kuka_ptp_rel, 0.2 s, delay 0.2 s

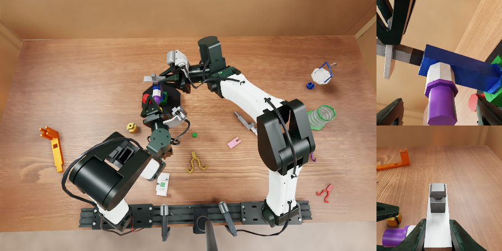R joints 26 124 90 1 -60 -29, 429 106 185, 3 96 -28, 100 -3 0, 20. L joints -36 109 21 82 -45 65, 370 138 128, 98 18 -7, 0 -36 -93, 65. Camera 61 25 785, 32 0 -95, -2 -100 -1

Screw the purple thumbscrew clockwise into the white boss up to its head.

R: GRIP(7.2)
L: PTP_REL {A1 1.25, A2 -2.05, A3 -0.43, A4 -2.79, A5 3.17, A6 -13.27}
L: GRIP(65.3)
